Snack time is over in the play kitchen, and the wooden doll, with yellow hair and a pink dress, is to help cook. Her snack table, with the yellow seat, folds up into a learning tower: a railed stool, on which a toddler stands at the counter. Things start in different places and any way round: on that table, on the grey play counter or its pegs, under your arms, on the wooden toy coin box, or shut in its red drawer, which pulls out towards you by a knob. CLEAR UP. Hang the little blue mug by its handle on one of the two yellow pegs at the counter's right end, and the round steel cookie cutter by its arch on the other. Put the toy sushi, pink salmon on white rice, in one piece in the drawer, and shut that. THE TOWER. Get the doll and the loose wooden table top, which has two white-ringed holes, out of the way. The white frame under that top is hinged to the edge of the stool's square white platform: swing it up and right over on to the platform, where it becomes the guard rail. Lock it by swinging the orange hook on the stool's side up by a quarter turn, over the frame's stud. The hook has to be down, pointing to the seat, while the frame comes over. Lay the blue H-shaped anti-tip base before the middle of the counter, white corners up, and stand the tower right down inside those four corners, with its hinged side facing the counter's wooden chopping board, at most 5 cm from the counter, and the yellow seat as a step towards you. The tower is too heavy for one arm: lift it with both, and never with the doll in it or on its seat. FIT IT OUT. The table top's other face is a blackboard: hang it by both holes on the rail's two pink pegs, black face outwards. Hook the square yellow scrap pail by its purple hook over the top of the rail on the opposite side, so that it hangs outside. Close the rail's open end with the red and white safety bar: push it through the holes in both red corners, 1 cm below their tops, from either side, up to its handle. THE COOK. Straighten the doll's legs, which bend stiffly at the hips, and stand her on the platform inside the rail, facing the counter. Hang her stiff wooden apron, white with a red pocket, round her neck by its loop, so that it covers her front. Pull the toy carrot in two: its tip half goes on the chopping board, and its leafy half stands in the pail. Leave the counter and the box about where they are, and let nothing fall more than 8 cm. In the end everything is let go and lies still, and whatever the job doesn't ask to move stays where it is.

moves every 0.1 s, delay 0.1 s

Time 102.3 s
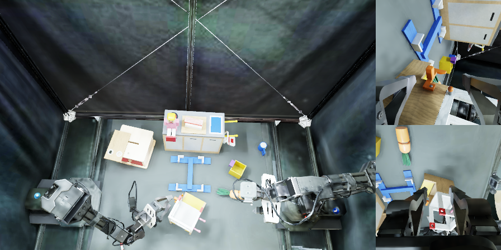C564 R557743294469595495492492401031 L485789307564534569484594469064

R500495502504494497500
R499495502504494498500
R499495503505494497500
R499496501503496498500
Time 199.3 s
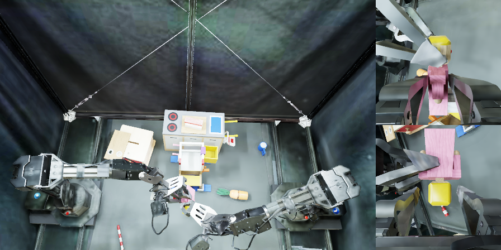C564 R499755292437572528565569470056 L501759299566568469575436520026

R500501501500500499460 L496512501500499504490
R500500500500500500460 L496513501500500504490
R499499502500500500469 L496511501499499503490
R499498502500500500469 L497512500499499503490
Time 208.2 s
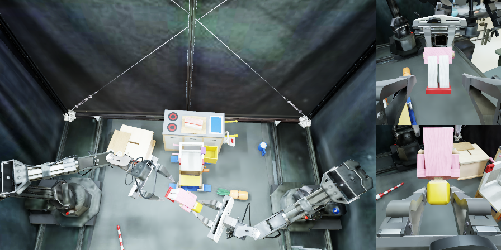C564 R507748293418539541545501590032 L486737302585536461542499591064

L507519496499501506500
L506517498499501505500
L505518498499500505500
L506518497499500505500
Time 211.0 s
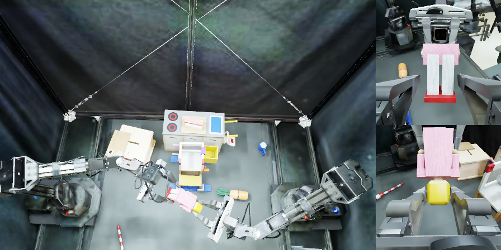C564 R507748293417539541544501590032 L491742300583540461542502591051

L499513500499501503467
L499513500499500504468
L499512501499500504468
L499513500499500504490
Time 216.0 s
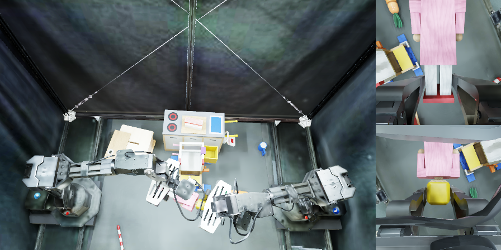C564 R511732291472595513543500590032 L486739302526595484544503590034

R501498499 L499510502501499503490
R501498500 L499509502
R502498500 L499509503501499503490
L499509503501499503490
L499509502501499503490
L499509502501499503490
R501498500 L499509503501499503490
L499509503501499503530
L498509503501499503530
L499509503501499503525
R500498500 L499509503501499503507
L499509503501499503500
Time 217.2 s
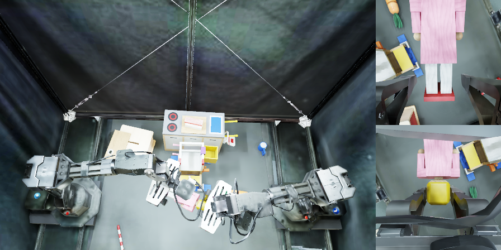C564 R512732291473596512542500591032 L486739301526595484544503590062

L499509503501499503500
L499509503501499503500
L495495505501499503500
L492481506501499503500
L489473508503497503500
L487472511504496504500
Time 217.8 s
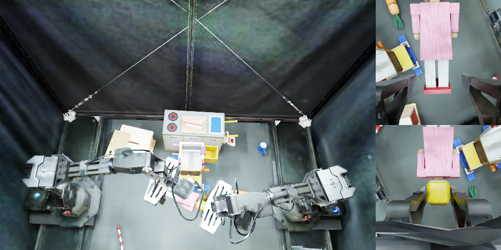C564 R512732291473596512542500591032 L485733301526595484544503590063

R503498499497507503490 L486486514510491504500
R506497497494514505490 L485500517516488505500
R508499496493517505490 L483513515519487506500
R508501494492517505490 L480522515519487507500
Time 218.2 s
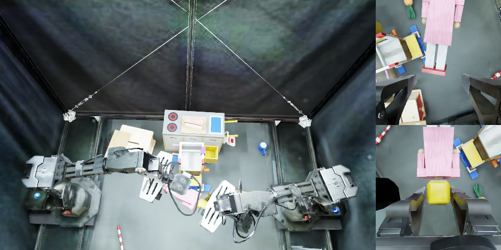C564 R512730291470595511550506586032 L481727305525597495537495593063

R508502493492516505490 L480529516519486508468
R509501492492516504490 L481531518519485508468
R508502493493516504490 L481530518519486508480
R508502493493517504490 L480530518520486509500
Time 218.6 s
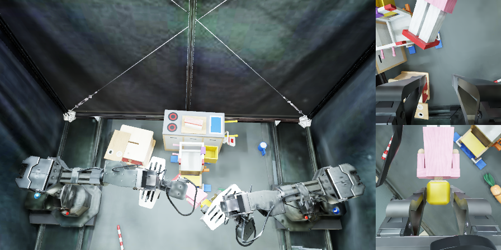C564 R515729290465593509570519569032 L475735309516597521522476595034

R508502493493517505490 L480528518520486508500
R508502493493517505490 L479528517520487509500
R508502493492517505490 L479528518520486509500
R508503493492516504490 L479529518521486509500
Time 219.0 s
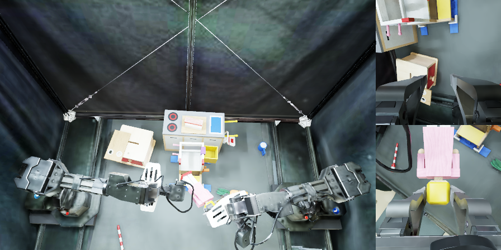C564 R518728289461592508582531548032 L469742314504591541509459591032

R508502494493516504490 L480530518521487509500
R507502494493517504490 L480530518521487510500
R507503493493517504490 L480529518521486510500
R507503493493517505490 L480529517522486510500
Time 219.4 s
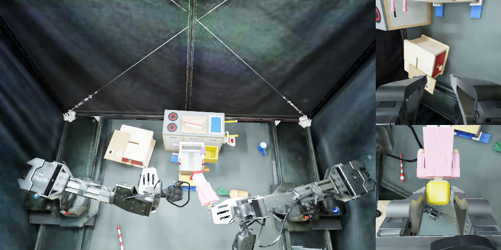C564 R521727288457590509588540524032 L463751318490581558499442581032

R507503494493517505490 L480528517522487509500
R507502493493517505490 L479527517522487509500
R507503493493517504490 L479526517522487510500
R507503493493516504490 L479525517522488510500
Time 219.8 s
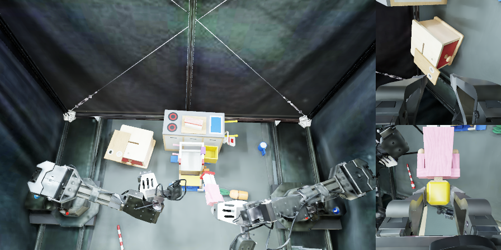C564 R524727286453587510588548498032 L457760322473566570492426567032

R507503494493517504490 L478524517522488510500
R507503494493517504490 L478524518522487509500
R506503494494517504490 L477523519522487510500
R507503494494517505490 L477523520522486510500
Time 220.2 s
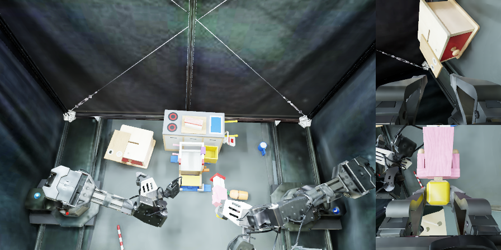C564 R526726285450585513581552473032 L451769326458548577490413549032

R507503495494517505490 L477522519522486510500
R507503494494517504490 L477521519522487510500
R504504495497510502490 L476521519522487510500
R501505498500503500490 L476520518522487510500
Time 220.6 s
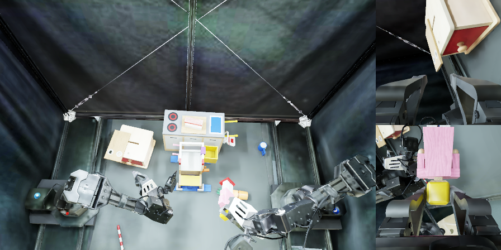C564 R529725284447583516570554452032 L446776330444530577490405530032

R500505499 L475518519520488510500
R499505498 L474515520518490509500
R499506498 L476511518515492508500
R499506499 L478504516510495507500
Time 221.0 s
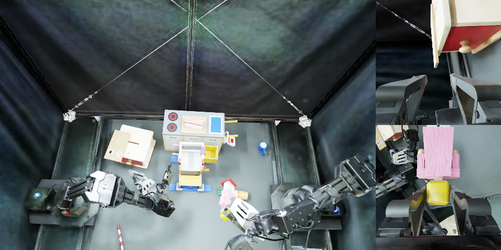C564 R529725284447583517568554450032 L440783335431512572494401510032

R499506498 L480500515507498506500
R499506499 L483498514506500505500
R499506498 L484498513505501504500
R499505498 L486497513505501504500
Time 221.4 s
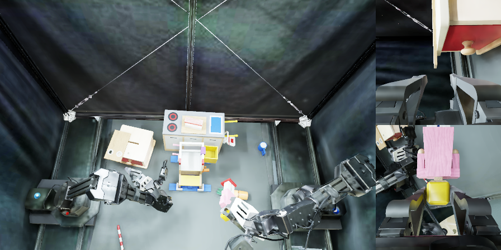C564 R529725284447583517568554450032 L435785338427505569496400504032

R499505498 L486496512505500503500
R499506498 L486496512504500503500
R499505498 L486495511504500503500
R499505498 L488494510504500503500
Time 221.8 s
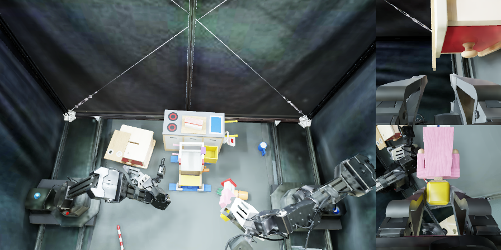C564 R529725284447583517568554450032 L433786341427504568498400504032

R499505498 L490494507504501502500
R499505498 L492494506504501502500
R499505498 L492494505504501502500
R499505498 L493493506504501502500
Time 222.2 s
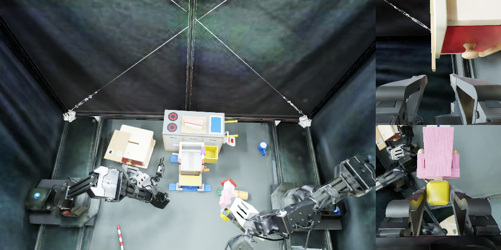C564 R529725284447583517568554450032 L432786342427504568498400504032

R499505499 L493494506504501502500
R499505498 L493493506504501502500
R499505498 L492494505504501502500
R499505498 L493493505504501502500
R499505498 L493493505504501502500
R498504498 L492494505504501503500
R498504498 L492494505504501503500
R499504498 L493494505504501503500
R498504498 L493494505504500502500
R499504498 L493494505504501502500
R498504498 L493494505504501503500
R499503498 L493494505504501502500
R498504498 L493493505504501502500
R498504498 L488493510505501503500
R499503498 L483492514505501503500
R499503498 L481492516506501503500
R498504498 L485492512505500502500
R498504498 L486492511505501503500
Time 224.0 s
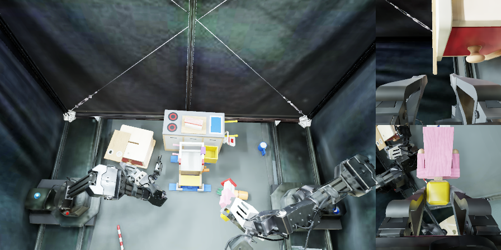C564 R530725284447583517568554450032 L429786344427503569498400502032

R498504498 L487493510504501503500
R499504498 L486493511504501503500
R498504498 L485493511504501502500
R499503498 L485492511505501502500
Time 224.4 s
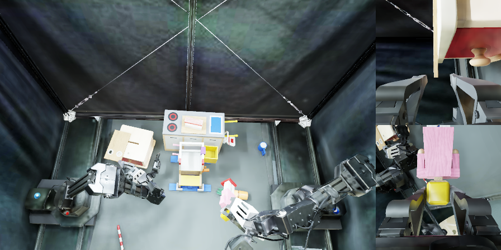C564 R530725284447583517568554450032 L427786346427502569499400502032

R499503498 L486493511505501503500
R499504499 L489493509504501503500
R499504498 L491493506504501503500
R498504498 L492494505504501502500
